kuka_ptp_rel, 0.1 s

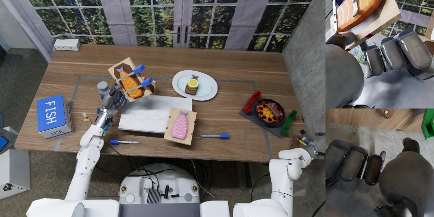R joints -79 -19 29 -113 -18 -50 -16, 375 -697 95, 64 -21 -74, 30 95 0, 46, tips -61 -131 238, -59 -189 237, -25 -143 134, -4 -144 128, 9 -151 122. L joints 64 15 3 -90 -57 -4 -30, 544 160 255, 14 -71 69, 81 -32 -49, 8, tips -75 150 218, -74 165 219, -40 140 131, -21 144 128, -4 149 121. Camera -2 -2 986, 50 -2 -86, -1 -100 1

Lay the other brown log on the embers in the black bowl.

R: PTP_REL {A1 0.76, A2 1.48, A3 -0.39, A4 -0.01, A5 -0.30, A6 -0.84, A7 -1.35}
R: GRIP(48.4)
L: GRIP(0.0)
